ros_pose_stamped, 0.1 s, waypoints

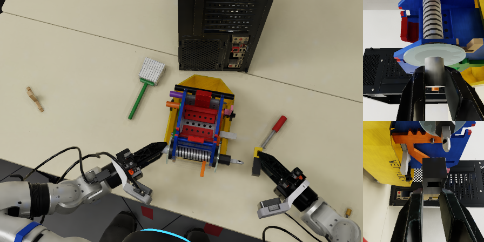R 311 -134 154, 50 86 -5, 3 4 100, 16. L 267 71 168, 74 -67 0, 0 0 -100, 18. Camera 81 -28 942, 31 10 -95, 30 -96 0
right_pose: {position: {x: 0.3105, y: -0.1336, z: 0.1542}, orientation: {x: 0.192, y: 0.698, z: 0.666, w: 0.178}}
right_gripper: {position: 0.0156}
left_pose: {position: {x: 0.2669, y: 0.0711, z: 0.1679}, orientation: {x: -0.286, y: 0.645, z: -0.648, w: 0.286}}
left_gripper: {position: 0.0179}

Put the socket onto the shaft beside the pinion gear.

right_pose: {position: {x: 0.3133, y: -0.1223, z: 0.1682}, orientation: {x: 0.187, y: 0.681, z: 0.682, w: 0.190}}
right_gripper: {position: 0.0000}
left_pose: {position: {x: 0.2666, y: 0.0710, z: 0.1676}, orientation: {x: -0.287, y: 0.642, z: -0.649, w: 0.291}}
left_gripper: {position: 0.0000}
